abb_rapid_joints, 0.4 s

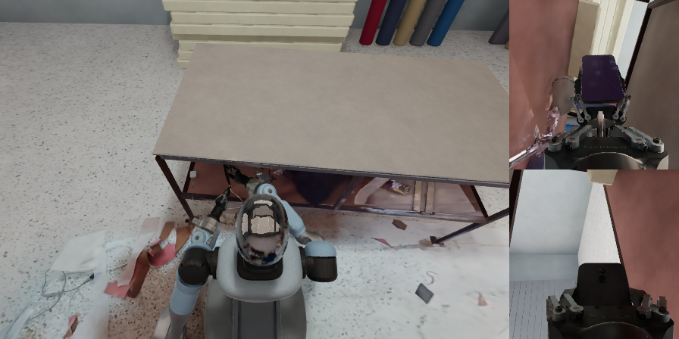R joints -38 78 -9 105 113 -6 36, 546 163 164, 64 73 -25, -14 -20 -97, 75. L joints 95 -70 -31 -133 -119 9 -6, 416 135 181, 92 -39 -1, 9 19 98, 9. Camera -172 29 1271, 54 -2 -84, -1 -100 1
T_ROB_R: MoveAbsJ [-37.8,78.1,-8.7,104.5,113.2,-5.9,36.3], vmax, fine, tool0;
T_ROB_R: g_MoveTo 74.6;
T_ROB_L: MoveAbsJ [95.0,-70.2,-30.7,-132.5,-118.8,9.0,-5.9], vmax, fine, tool0;
T_ROB_L: g_MoveTo 8.7;

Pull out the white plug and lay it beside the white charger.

T_ROB_R: MoveAbsJ [-38.2,76.0,-8.6,106.6,110.5,-5.3,36.7], vmax, fine, tool0;
T_ROB_R: g_MoveTo 33.4;
T_ROB_L: MoveAbsJ [95.3,-69.6,-31.3,-133.7,-116.7,8.0,-6.9], vmax, fine, tool0;
T_ROB_L: g_MoveTo 0.0;
